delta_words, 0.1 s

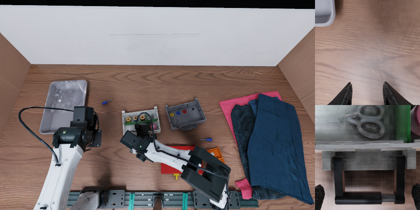R -61 844 214, -8 91 41, 99 2 15, 87. L -276 704 192, -23 94 24, 97 22 5, 30. Camera 876, 1 89 45, 100 -1 0

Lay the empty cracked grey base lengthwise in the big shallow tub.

R left 2 up 28 near 3 tipaway 2 tipleft 2 open 1 L right 26 down 4 away 11 tipright 1 close 1
